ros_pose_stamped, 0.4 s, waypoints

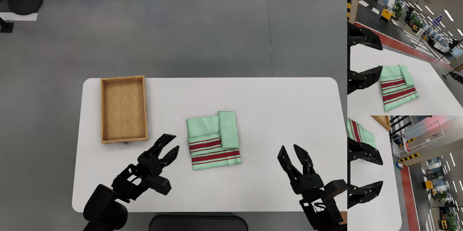R 468 -263 196, 92 20 -32, 12 -96 -24, 48. L 484 145 173, 66 -62 -42, -67 -24 -70, 48. Camera 338 150 1099, 26 1 -97, 2 -100 0
right_pose: {position: {x: 0.4684, y: -0.2633, z: 0.1960}, orientation: {x: -0.813, y: 0.019, z: -0.565, w: 0.136}}
right_gripper: {position: 0.0480}
left_pose: {position: {x: 0.4837, y: 0.1450, z: 0.1728}, orientation: {x: -0.576, y: 0.616, z: -0.536, w: 0.035}}
left_gripper: {position: 0.0477}

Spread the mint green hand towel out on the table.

right_pose: {position: {x: 0.4659, y: -0.2634, z: 0.1942}, orientation: {x: -0.847, y: 0.023, z: -0.510, w: 0.149}}
right_gripper: {position: 0.0477}
left_pose: {position: {x: 0.4926, y: 0.1373, z: 0.1613}, orientation: {x: -0.457, y: 0.794, z: -0.399, w: 0.040}}
left_gripper: {position: 0.0469}
